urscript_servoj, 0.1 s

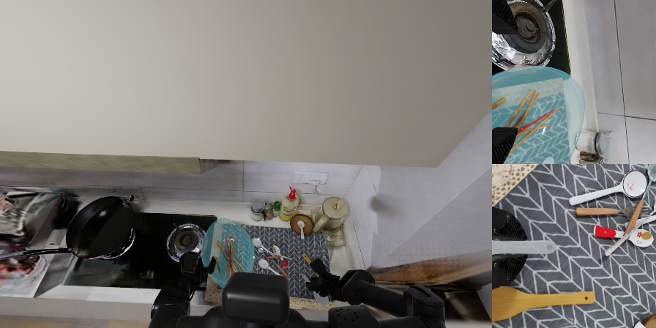R joints -46 -75 95 -111 -65 22 -10, 309 -300 47, 33 25 -91, 62 -79 1, 17. L joints 33 13 2 -139 8 45 -2, 376 231 182, 81 -11 -57, -16 -99 -3, 105. Camera -79 31 1390, 65 1 -76, 3 -100 2
servoj([-0.8006, -1.3164, 1.6585, -1.9296, -1.1262, 0.3807, -0.1778]) # right
rq_move(214) # right
servoj([0.5777, 0.2204, 0.0410, -2.4195, 0.1440, 0.7816, -0.0318]) # left
rq_move(0) # left

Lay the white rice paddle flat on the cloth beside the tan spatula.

servoj([-0.7841, -1.2932, 1.6675, -1.8933, -1.1154, 0.3556, -0.1739]) # right
rq_move(255) # right
